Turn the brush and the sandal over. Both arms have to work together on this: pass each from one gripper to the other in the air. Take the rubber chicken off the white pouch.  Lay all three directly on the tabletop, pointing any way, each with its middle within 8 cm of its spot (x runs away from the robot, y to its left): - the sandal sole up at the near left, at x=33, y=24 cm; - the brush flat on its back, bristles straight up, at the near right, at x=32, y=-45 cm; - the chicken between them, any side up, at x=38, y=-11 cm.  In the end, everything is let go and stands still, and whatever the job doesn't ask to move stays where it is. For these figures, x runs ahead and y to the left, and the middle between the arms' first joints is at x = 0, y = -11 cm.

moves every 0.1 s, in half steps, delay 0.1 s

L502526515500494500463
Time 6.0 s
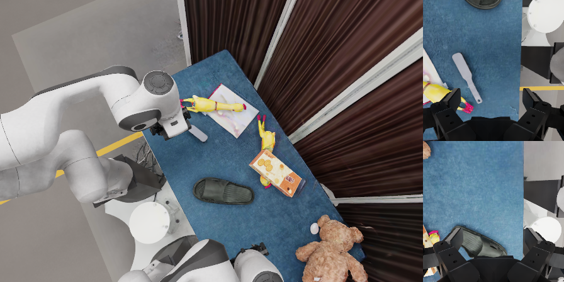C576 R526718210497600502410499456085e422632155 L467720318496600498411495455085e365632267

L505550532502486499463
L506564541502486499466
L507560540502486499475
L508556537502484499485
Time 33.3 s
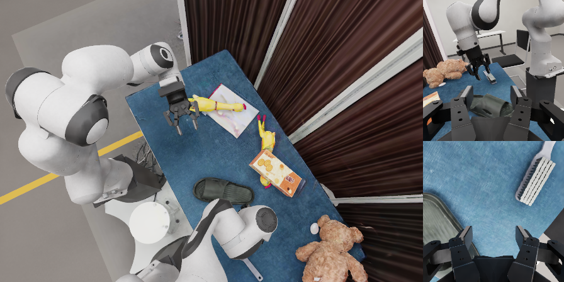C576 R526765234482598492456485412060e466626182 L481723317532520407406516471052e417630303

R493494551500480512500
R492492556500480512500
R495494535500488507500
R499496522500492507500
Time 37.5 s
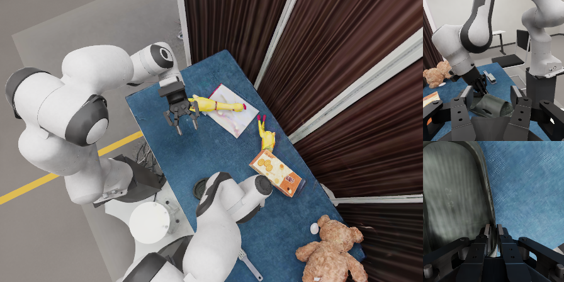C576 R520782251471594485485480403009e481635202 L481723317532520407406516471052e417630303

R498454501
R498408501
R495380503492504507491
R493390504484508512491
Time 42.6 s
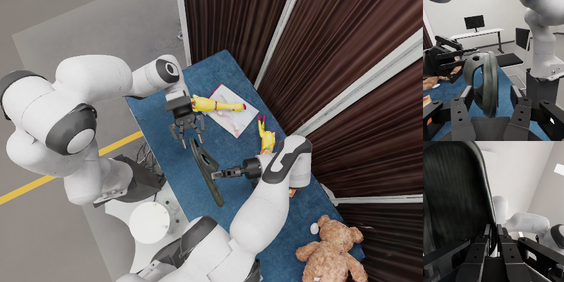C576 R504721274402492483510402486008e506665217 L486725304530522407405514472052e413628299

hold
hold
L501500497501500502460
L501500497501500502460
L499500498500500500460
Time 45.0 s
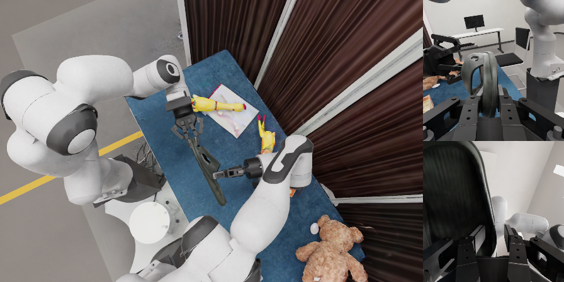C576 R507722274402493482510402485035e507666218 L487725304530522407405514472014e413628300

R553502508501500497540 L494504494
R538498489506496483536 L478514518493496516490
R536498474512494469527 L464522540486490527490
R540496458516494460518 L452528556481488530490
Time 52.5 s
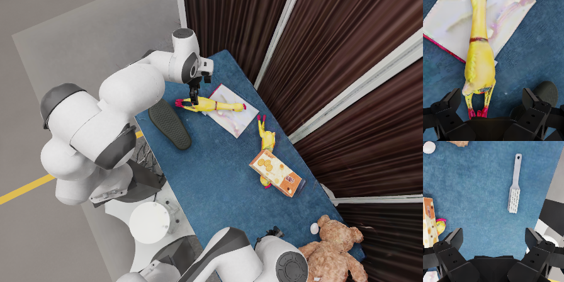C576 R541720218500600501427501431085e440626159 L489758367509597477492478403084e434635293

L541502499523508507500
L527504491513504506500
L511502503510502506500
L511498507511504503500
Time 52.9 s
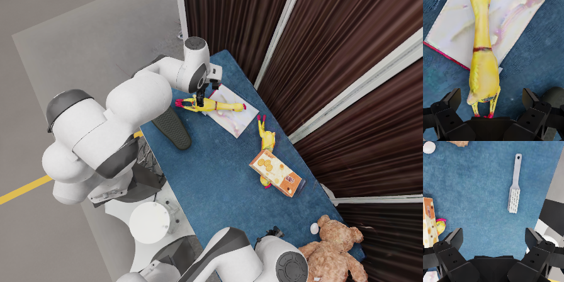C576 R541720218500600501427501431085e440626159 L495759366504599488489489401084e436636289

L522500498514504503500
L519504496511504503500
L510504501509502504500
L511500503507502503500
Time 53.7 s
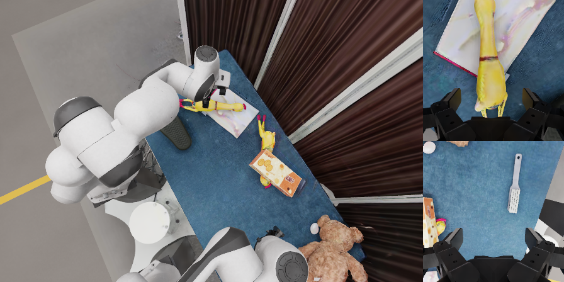C576 R541720218500600501427501431085e440626159 L501759366500600500485500401084e439637285

L498500504
hold
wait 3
L498530501
L497560502
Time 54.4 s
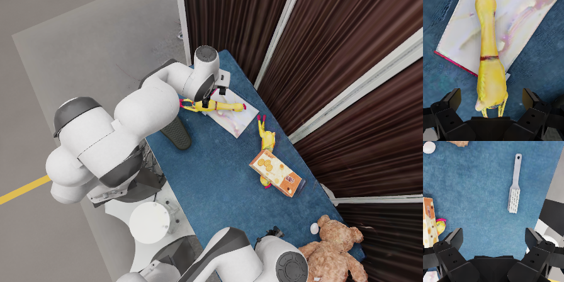C576 R541720218500600501427501431085e440626159 L501760366500600500485500401084e440638285

L497578502
L501552502
L505532501
L502528503
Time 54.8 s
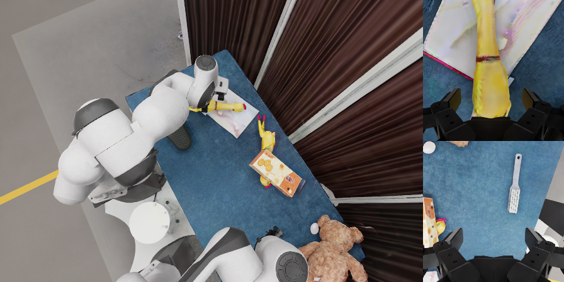C576 R541720218500600501427501431085e440626159 L500772366500600501485501401084e446643286

L500536504
L501532502
L504520500
L501516502
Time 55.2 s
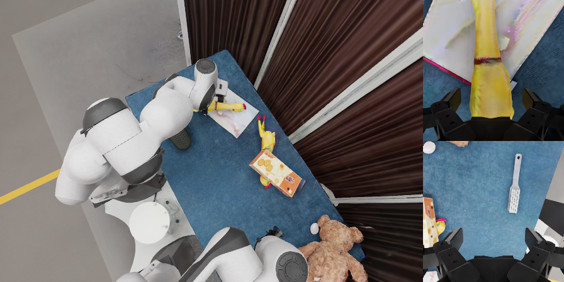C576 R541720218500600501427501431085e440626159 L499778366500600501485501401084e450645287

L502516503
L504516502
L501516502
L501514502
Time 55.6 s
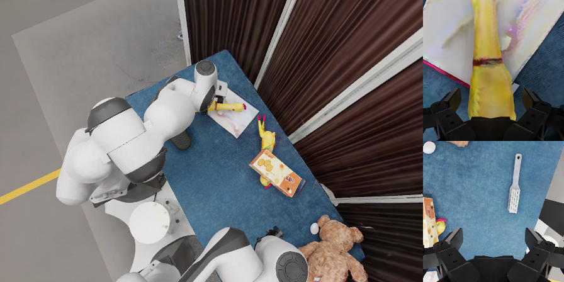C576 R541720218500600501427501431085e440626159 L499781367500600501485500401084e451647288

L501508502
hold
hold
hold
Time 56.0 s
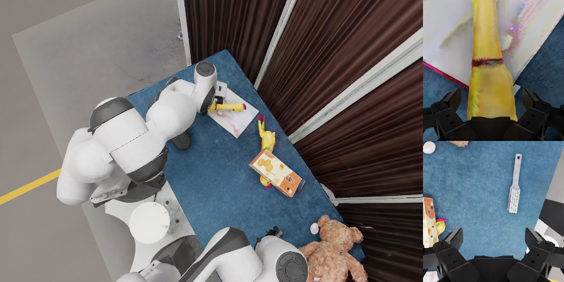C576 R541720218500600501427501431085e440626159 L499783367500600501485501401084e452648289

hold
hold
L500500500500500500460
L500502500500500500460
L500502500500500500460
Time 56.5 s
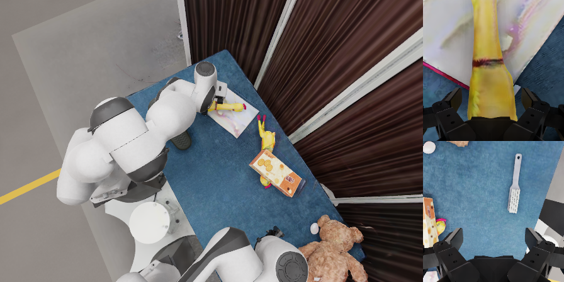C576 R541720218500600501427501431085e440626159 L499783367500600501485501401077e452648289

L500502500500500500460
L500502500500500500460
L500502500500500500460
L502502499500500500460
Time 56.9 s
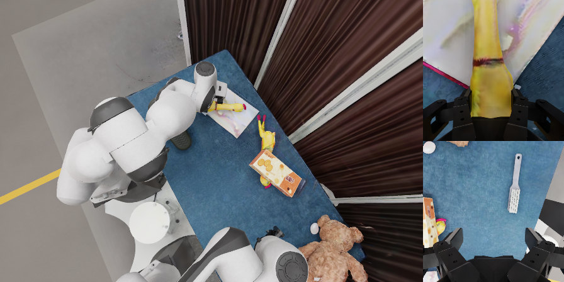C576 R541720218500600501427501431085e440626159 L499783367500600501485501401046e452648289

L502502499501500502460
L490458518501502502460
L479416536
L477386509498514501490
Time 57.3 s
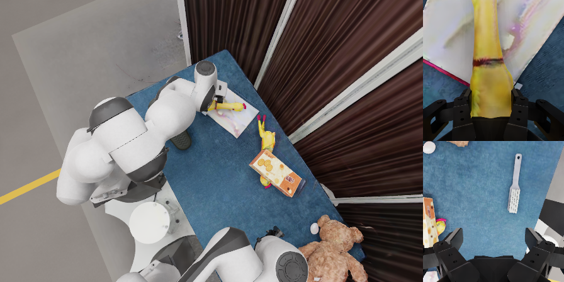C576 R541720218500600501427501431085e440626159 L499779369500600502484502401046e450646288

L484394465498530501490
L499422424501536502490
L502434422501536502490
L498440427501536502490
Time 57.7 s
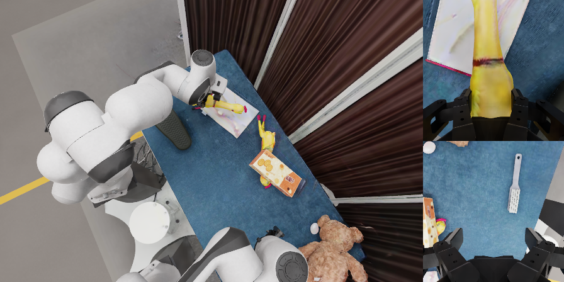C576 R541720218500600501427501431085e440626159 L498759362500600501463501407046e431633288

L497440425500536500490
L499458421500532500490
L499472428501526502490
L500482437502524503490
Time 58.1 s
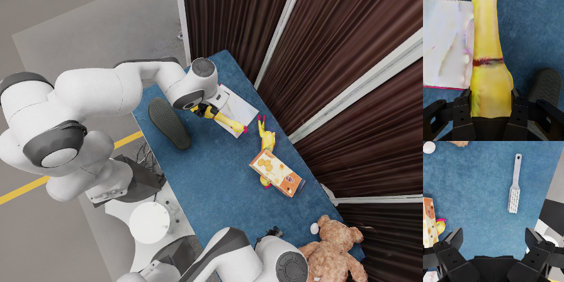C576 R541720218500600501427501431085e440626159 L499749346501600501441501419046e409627296

L505490430501520502490
L504498428500516500490
L500506430501516502490
L501504455501510502490
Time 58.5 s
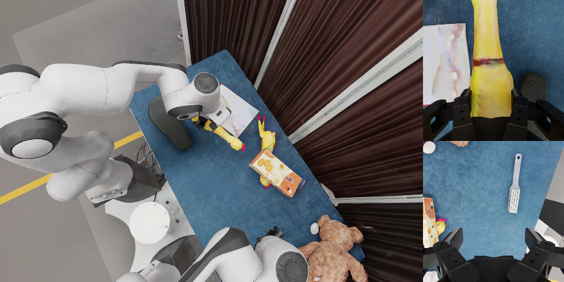C576 R541720218500600501427501431085e440626159 L500747332500600501429501429046e401626300

L504510456500508500490
L503518450500508500490
L505526427500510500490
L505518450500506500490
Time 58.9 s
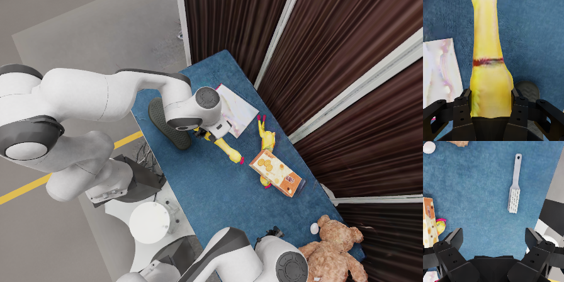C576 R541720218500600501427501431085e440626159 L501749321500600501424501435046e401626300

L504518460500504500490
L503524454500506500490
L506534429500508500490
L506524452
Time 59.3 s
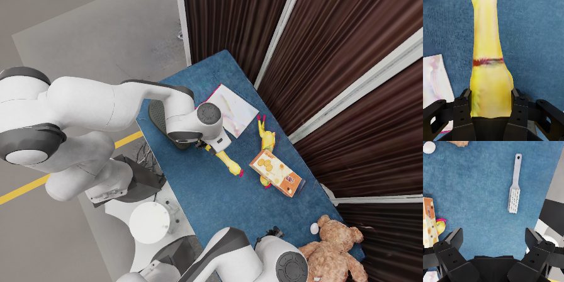C576 R541720218500600501427501431085e440626159 L502753310500600501421501439046e403626297

L506520459500504500490
L505520453500506500490
L506532429500508500490
L506526452
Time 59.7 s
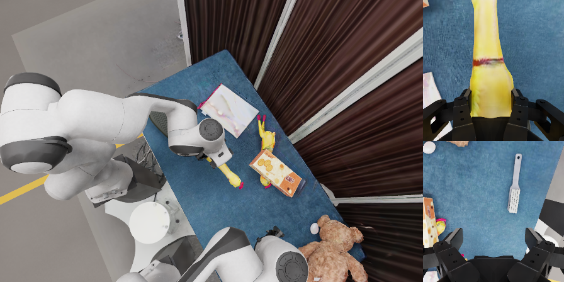C576 R541720218500600501427501431085e440626159 L503758300501600501418501442046e408626293

L504522460500504500490
L504522456498506501490
L506534431500508500490
L506528452
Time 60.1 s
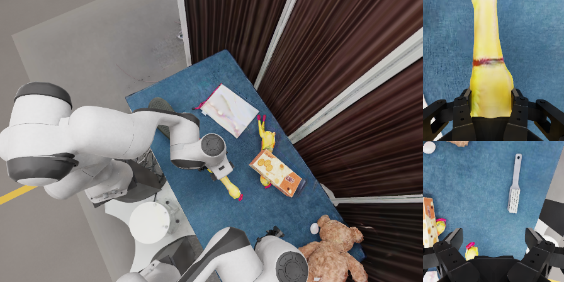C576 R541720218500600501427501431085e440626159 L504763289500600501416501446046e413627286

L505526462500504500490
L504528460498504501490
L506540443500506500490
L507534454
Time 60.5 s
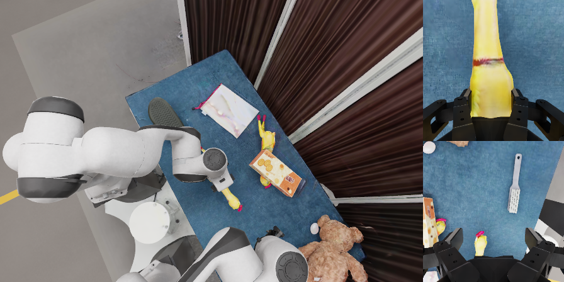C576 R541720218500600501427501431085e440626159 L505769280500600501414501449046e419628278

L504528479
L502526499
L501534497500502500490
L502532492
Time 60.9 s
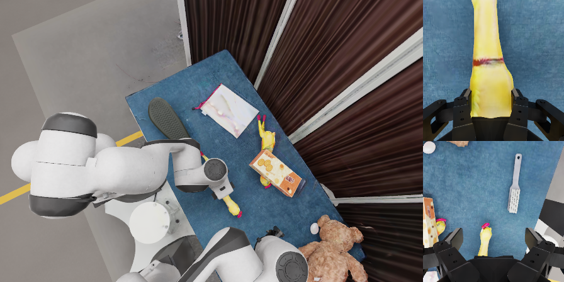C576 R541720218500600501427501431085e440626159 L506776275501600502413501450046e425631271

L503520493
L502514499
L501514497
L500516496
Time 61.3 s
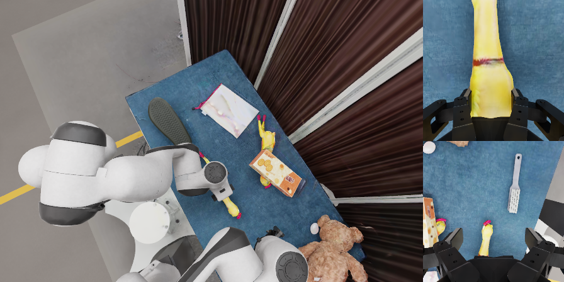C576 R541720218500600501427501431085e440626159 L506780274501600502413501451046e429633267

L501516497
L502514499
L502508499
hold
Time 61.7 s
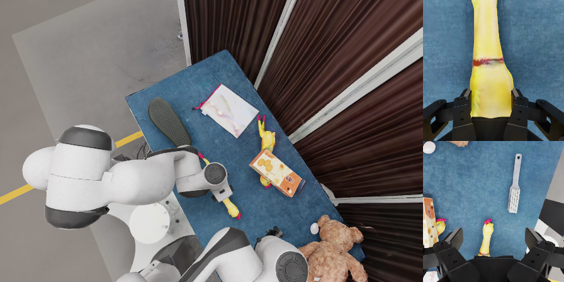C576 R541720218500600501427501431085e440626159 L506783273501600502413501451046e431635266

hold
hold
L502500499500502500539
L502498499500500500539
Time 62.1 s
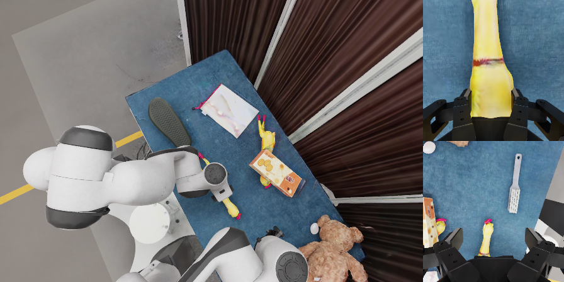C576 R541720218500600501427501431085e440626159 L506783273501600502413501451046e431635265

L502498499500500500539
L498500501500500500533
L497462502501500502523
L497422502500500500514
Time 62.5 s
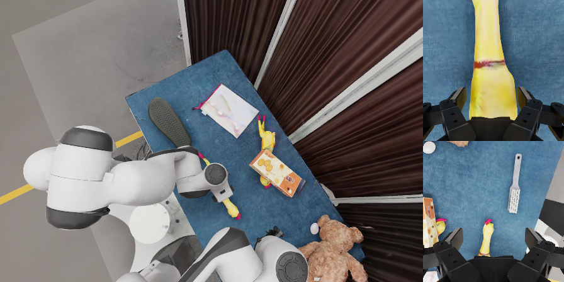C576 R541720218500600501427501431085e440626159 L506782273501600502413502451075e429634267

L493390500498500501505
L489394504
L490406506
L493406500
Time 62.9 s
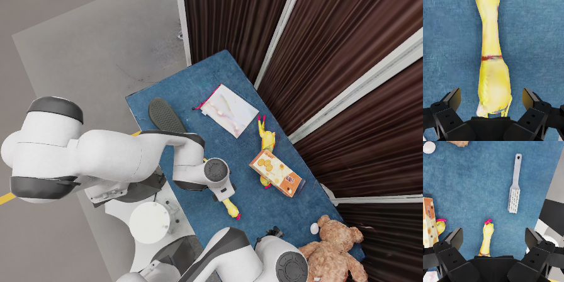C576 R541720218500600501427501431085e440626159 L507762273501600501413502451085e416627281

L492442502
L494482506
L495512503
L497508499
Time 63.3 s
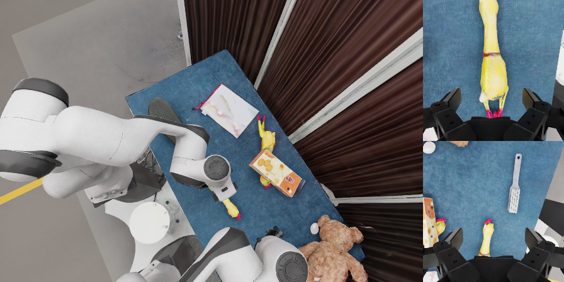C576 R541720218500600501427501431085e440626159 L506753273501600502413502451085e408626290

L496498500
L495498503
L495500503
L495500503
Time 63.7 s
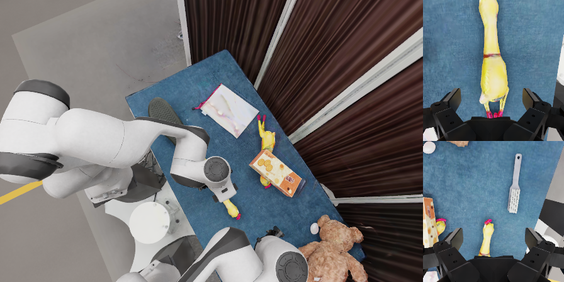C576 R541720218500600501427501431085e440626159 L506753273501600502413502451085e408626289

L495500503
L495500503
L495500503
L497500502
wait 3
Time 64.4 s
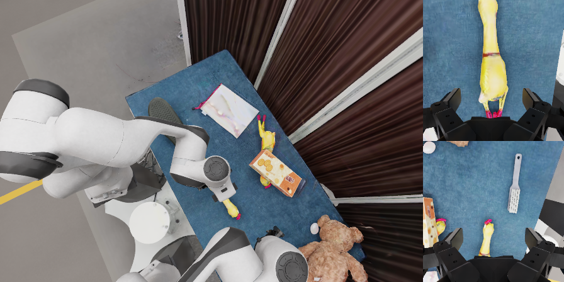C576 R541720218500600501427501431085e440626159 L506753273501600501413501451085e408626289

hold
hold
hold
hold
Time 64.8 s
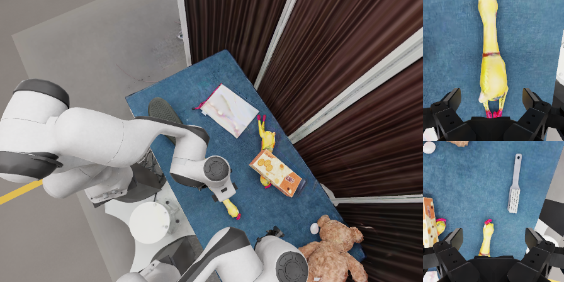C576 R541720218500600501427501431085e440626159 L506753273501600502413501451085e408626289

hold
hold
hold
hold
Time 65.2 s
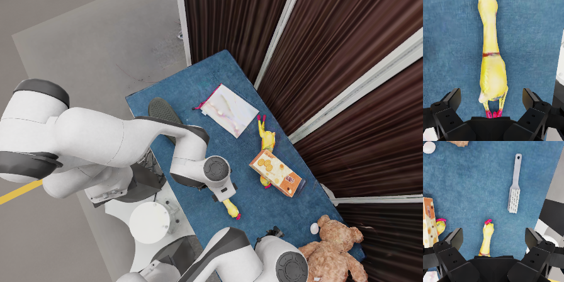C576 R541720218500600501427501431085e440626159 L506753273501600502413501451085e408626289

hold
hold
hold
hold
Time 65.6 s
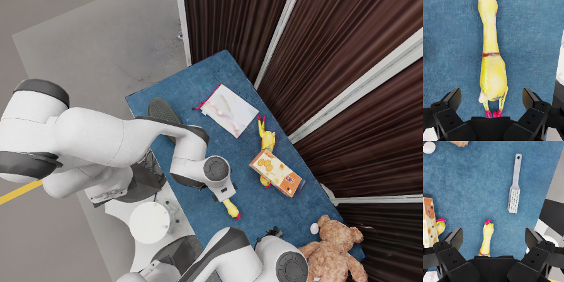C576 R541720218500600501427501431085e440626159 L506753273501600502413501451085e408626289

done
